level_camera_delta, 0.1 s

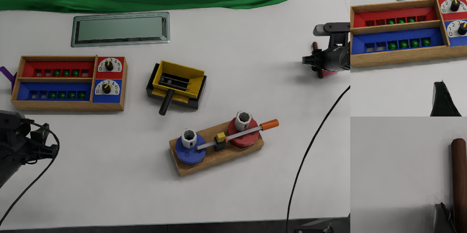R 381 840 525, 0 87 50, 100 0 0, 38. L -308 642 251, 9 66 74, 99 3 -14, 33. Camera 858, -3 92 39, 100 4 0

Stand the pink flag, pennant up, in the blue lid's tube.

R500500500500500500501 L504501500499501497501
